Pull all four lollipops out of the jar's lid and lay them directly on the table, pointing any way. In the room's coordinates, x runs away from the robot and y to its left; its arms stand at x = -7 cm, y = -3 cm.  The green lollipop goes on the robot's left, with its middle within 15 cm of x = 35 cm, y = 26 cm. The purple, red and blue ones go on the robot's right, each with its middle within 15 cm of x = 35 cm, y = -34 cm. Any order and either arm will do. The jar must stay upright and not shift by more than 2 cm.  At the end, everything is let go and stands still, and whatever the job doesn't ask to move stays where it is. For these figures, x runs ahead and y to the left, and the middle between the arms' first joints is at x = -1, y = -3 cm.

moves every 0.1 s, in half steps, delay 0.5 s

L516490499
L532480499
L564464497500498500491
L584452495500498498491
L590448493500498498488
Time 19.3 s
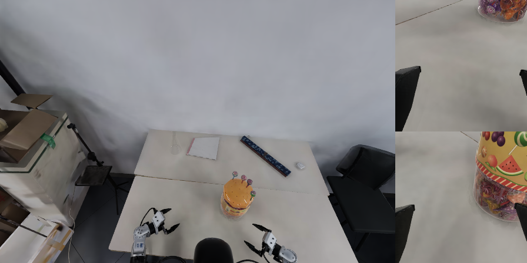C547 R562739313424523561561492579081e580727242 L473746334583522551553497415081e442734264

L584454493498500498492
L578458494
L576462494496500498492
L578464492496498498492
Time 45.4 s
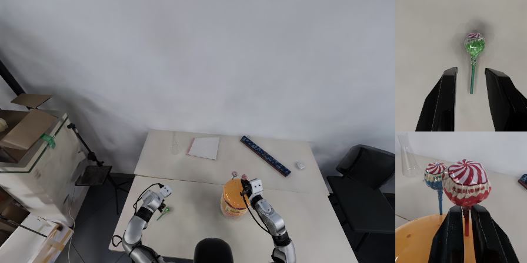C547 R555702363467519592594500534004e585710284 L457745348523595521569499428021e441693298

R498484500
R500474500
R500462500
R500452500
R500440500508502503496
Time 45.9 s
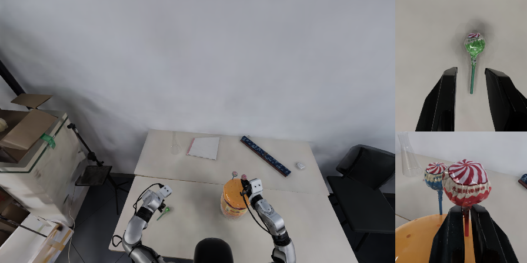C547 R555702363467519592594500534004e585710284 L457745348523595521569499428021e441693298

R500442500510502505496
R500446500515502507496
R500450502517500507496
R500452502516500505496
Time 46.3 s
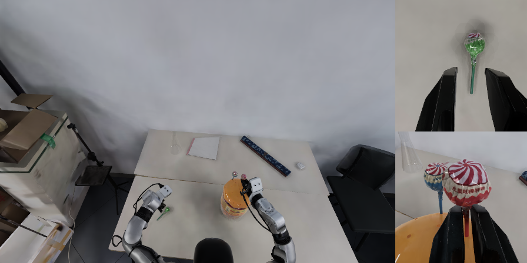C547 R555701363467524591594500535004e585708285 L457745348523595521569499428021e441693298

R500454502516500505496
R500456500514500505496
R500460500514500505496
R500466500510500503496
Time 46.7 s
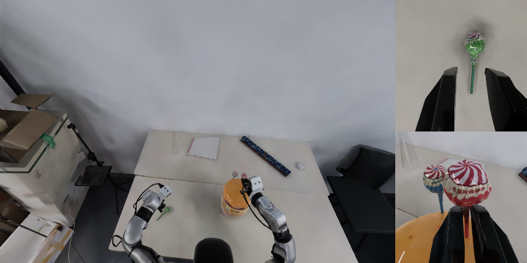C547 R555700363467526591594500534004e585706286 L457745348523595521569499428021e441693298

R500482500
R500550500482500495496
R500550502484500497496
R498528500490500499496
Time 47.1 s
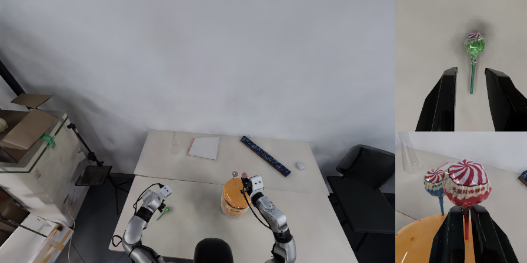C547 R555696363467521592594501534004e585705286 L457745348523595521569499428021e441693298

R500514500
R500508500
hold
hold
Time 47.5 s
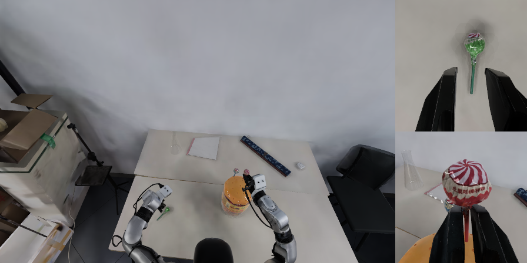C547 R555692363467516593594500534004e585705286 L457745348523595521569499428021e441693298

R518504499494502496496
R538508495488504495496
R557518487477508492496
R569526483471510492496
